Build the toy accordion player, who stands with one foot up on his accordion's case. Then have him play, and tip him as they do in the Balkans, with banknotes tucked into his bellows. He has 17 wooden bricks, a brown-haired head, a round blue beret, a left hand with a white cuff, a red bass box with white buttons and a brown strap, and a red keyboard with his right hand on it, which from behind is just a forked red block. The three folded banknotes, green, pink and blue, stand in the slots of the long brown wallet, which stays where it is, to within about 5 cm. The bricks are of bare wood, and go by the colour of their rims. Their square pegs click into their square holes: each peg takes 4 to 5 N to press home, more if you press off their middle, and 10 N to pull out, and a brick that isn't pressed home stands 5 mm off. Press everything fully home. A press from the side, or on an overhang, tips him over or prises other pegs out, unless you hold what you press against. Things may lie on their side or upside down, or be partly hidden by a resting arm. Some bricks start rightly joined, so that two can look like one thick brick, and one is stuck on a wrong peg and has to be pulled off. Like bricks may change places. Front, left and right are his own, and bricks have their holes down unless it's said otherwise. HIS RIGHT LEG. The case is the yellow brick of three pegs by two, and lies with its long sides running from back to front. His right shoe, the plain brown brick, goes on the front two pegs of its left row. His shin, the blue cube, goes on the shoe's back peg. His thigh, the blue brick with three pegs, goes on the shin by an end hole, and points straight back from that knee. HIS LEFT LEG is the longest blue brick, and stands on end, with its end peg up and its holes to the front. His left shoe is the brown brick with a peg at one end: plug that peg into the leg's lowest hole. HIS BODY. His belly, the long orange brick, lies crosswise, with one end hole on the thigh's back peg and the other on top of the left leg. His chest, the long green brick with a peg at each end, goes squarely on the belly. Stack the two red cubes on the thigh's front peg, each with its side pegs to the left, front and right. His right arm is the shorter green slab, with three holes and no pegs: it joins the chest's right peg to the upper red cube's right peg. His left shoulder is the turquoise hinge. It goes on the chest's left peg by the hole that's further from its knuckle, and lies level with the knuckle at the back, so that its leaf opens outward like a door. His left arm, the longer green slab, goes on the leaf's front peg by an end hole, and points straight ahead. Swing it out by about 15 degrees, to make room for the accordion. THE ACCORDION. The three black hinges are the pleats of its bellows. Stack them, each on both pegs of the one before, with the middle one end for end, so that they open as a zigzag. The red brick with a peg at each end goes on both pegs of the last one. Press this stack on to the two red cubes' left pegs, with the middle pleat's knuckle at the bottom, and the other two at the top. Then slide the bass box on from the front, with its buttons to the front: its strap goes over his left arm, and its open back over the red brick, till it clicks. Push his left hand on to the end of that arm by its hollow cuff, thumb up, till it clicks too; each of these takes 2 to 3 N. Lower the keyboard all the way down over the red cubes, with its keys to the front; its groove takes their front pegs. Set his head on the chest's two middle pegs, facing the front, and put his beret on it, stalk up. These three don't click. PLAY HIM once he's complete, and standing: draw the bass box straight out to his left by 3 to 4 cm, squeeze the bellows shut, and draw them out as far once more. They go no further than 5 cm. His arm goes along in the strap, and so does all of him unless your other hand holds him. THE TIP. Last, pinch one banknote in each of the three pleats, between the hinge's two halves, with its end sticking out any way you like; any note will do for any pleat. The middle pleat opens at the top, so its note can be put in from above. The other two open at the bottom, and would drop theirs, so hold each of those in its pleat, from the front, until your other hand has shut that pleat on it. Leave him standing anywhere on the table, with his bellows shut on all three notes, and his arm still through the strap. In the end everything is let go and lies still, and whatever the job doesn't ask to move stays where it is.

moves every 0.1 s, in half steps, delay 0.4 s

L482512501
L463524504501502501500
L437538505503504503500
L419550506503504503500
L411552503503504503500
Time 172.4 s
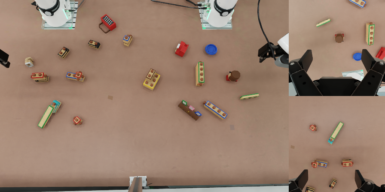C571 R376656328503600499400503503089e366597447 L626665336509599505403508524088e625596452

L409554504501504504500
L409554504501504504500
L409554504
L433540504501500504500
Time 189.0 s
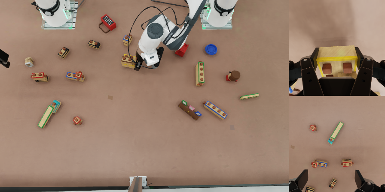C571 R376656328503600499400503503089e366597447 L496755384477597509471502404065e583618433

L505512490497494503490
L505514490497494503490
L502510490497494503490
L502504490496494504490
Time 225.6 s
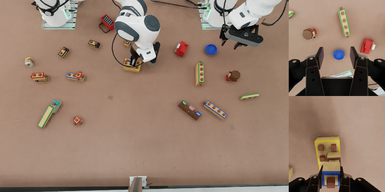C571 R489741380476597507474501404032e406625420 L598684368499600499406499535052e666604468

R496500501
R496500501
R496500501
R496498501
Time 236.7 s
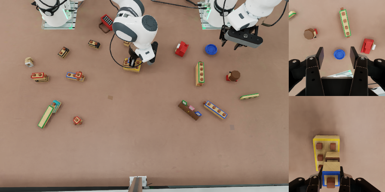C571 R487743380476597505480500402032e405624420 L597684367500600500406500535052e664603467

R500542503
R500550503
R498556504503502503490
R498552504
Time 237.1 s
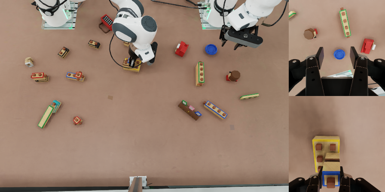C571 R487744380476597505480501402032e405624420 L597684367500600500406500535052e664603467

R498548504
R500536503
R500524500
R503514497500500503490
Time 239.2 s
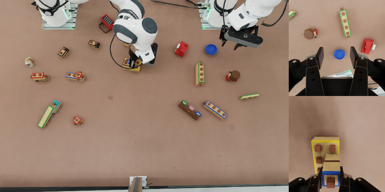C571 R487746380475597506480501402032e406626420 L597684367500600500406500535052e664603467

R500504497497500500520
R500504497497500500520
R500504497497500500520
R500504497497500500512
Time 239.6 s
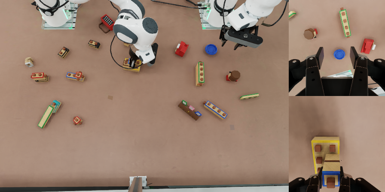C571 R487746380475597506480501402032e406626420 L597684367500600500406500535052e664603467

hold
hold
hold
hold
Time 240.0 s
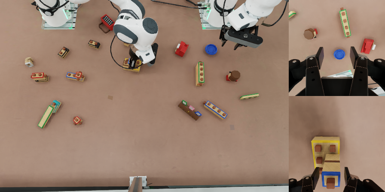C571 R487746380475597506480501402051e406626420 L597684367500600500406500535052e664603467

hold
hold
hold
R503478500
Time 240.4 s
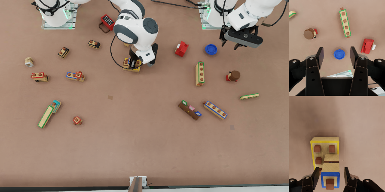C571 R487746380475597505479500402051e406626420 L597684367500600500406500535052e664603467

R508458500
R510420496
R506388495
R474390492
R441406491
R415430493508500500500
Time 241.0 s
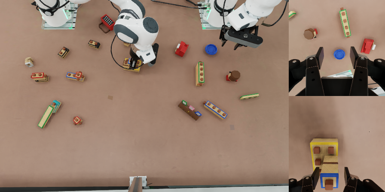C571 R489744379476597504479499402051e406625420 L597684367500600500406500535052e664603467

R394460496511500501537
R381478500510500502537
R379490504510498502536
R412494513510498499522
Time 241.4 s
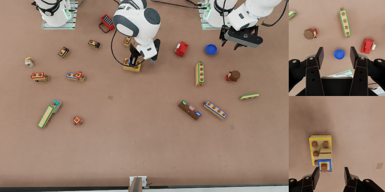C571 R487730374476597501479496402051e403621423 L597684367500600500406500535052e664603467

R414494516509498498508
R412494513507498496500
R402492508507498496500
R417492510506498497500
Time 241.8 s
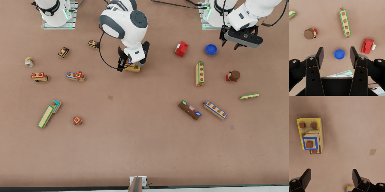C571 R473728370474596503478497403085e396616424 L597684367500600500406500535052e664603467

R413490508506498497500
R410490508506498497500
R399492505504498496500
R418492507504500496500
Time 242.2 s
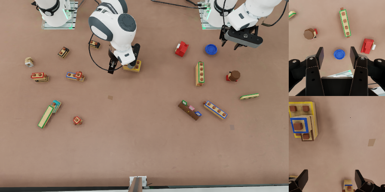C571 R461729367473596504478498403089e391611427 L597684367500600500406500535052e664603467

R415492507504500496500
R412492507504500496500
R402492505506498495500
R420492507506500495500
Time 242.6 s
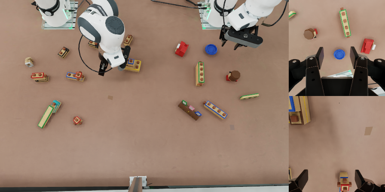C571 R449729365473596504478497402089e386608430 L597684367500600500406500535052e664603467

R416496509504500496500
R415502507504500496500
R406508507504498496500
R409520507504500496500
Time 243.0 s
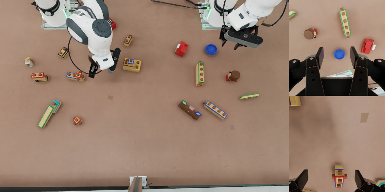C571 R438730362473596504478498403089e382605433 L597684367500600500406500535052e664603467

R419528512504500496500
R434532514
R455520516
R468518515
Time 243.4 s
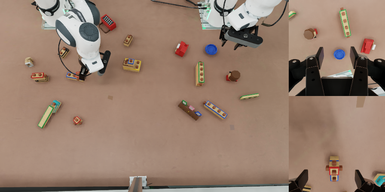C571 R426732360473596505477498403089e379604434 L597684367500600500406500535052e664603467

R475518514
R478520512
R477522510
R480518508
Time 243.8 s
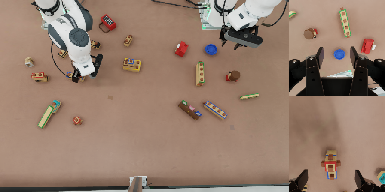C571 R420737360474596506476500403089e378603434 L597684367500600500406500535052e664603467

R481518506
R483518505
R483522505
R483524505
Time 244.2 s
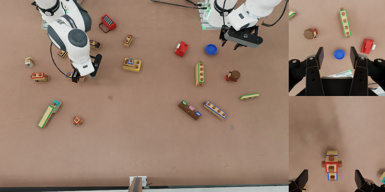C571 R418739361474596506477499403089e378603434 L597684367500600500406500535052e664603467

R483520505
R486514505
R486508505
R488504505
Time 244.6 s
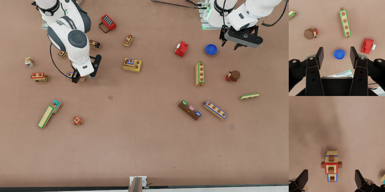C571 R418742361474596506477500403089e378604433 L597684367500600500406500535052e664603467

R487502504
R487502504
R487504504
R487502504
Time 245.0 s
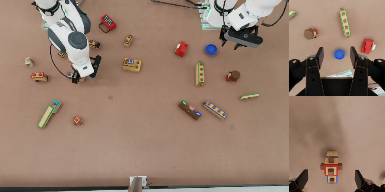C571 R417743361474596506477500403089e377604432 L597684367500600500406500535052e664603467

R487504504
R487504504
R487502504
R487504504
R487504504
R487504504
R487504504
R487504504
R488502505
R491500505
R496498504
R499496501
R499496501
R499496501
R499496501
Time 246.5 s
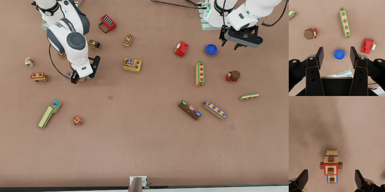C571 R416744362474596506477500403089e377604432 L597684367500600500406500535052e664603467

R499496501
R499496501
R494512505
R488526508497498500500
R487530509
R488534508
R491534505
R496532501
R497530500
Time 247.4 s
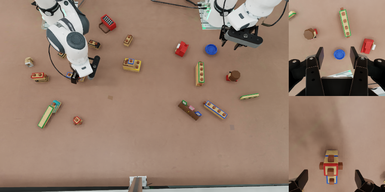C571 R415746362474596505479499402089e377604432 L597684367500600500406500535052e664603467

R500522500
R500520500
R499520499
R499522499
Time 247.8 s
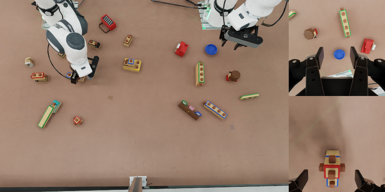C571 R413750363474597505479499402089e377605431 L597684367500600500406500535052e664603467

R497522500
R500518500
R500512500
R501508499
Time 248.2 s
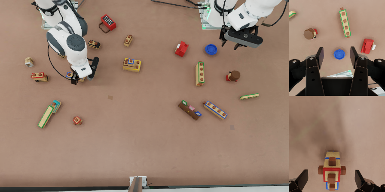C571 R413752363474597505479499402089e377606429 L597684367500600500406500535052e664603467

R501506499
R501506499
R501506499
R501506499
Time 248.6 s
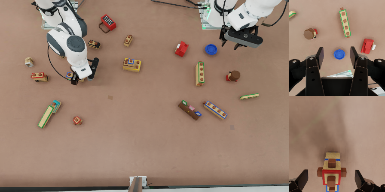C571 R413753363474597505479499402089e377606428 L597684367500600500406500535052e664603467

R501506499
R503504500
R504502499
R504500499
R503500497
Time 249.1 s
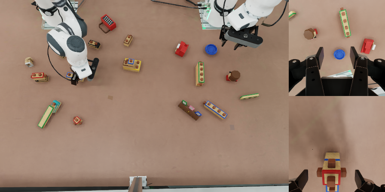C571 R412754363474597505478499402089e377606428 L597684367500600500406500535052e664603467

R503498497
R503498497
R503498497
R503498497
R503498497
R503498497
R503498497
R503498497
R503498497
R503498497
hold
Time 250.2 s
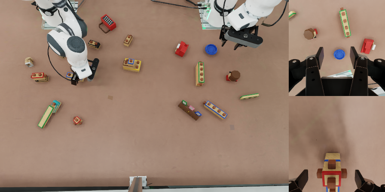C571 R412754364474597505478499403089e377607428 L597684367500600500406500535052e664603467

hold
hold
hold
hold
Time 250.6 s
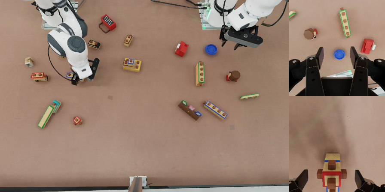C571 R413754363474597505478499402089e377607428 L597684367500600500406500535052e664603467

R499502501501500501460
R499502501501500501460
R499500501501500501460
R499500501501500501460
R499500501501500501460
R499500501501500501460
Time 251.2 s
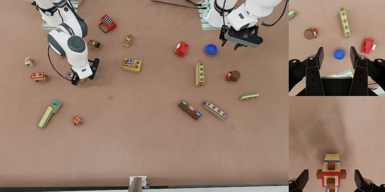C571 R413754363474597505478499402069e377607428 L597684367500600500406500535052e664603467

R499500501501500501460
hold
hold
hold
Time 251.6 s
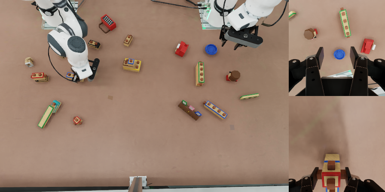C571 R413754363474597505478499402054e377607428 L597684367500600500406500535052e664603467

hold
R499478501
R499458501
R511430503499514499490
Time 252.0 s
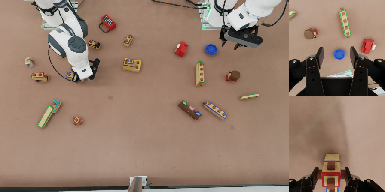C571 R413754363474596505478499402054e377607428 L597684367500600500406500535052e664603467

R526406508499528499490
R540402515497542497490
R547410519497550497490
R551428524499554496490
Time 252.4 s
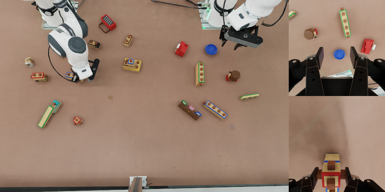C571 R413752363473596506476499403054e377606429 L597684367500600500406500535052e664603467

R551446524499556496490
R551458521500558494490
R551462521502558496490
R553466520502558496490
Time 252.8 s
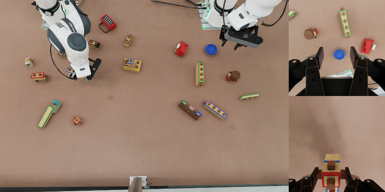C571 R418740363474596510455498411054e378604433 L597684367500600500406500535052e664603467

R556468517502558496490
R559474517500558494490
R559476517502558493490
R560478516502558493490
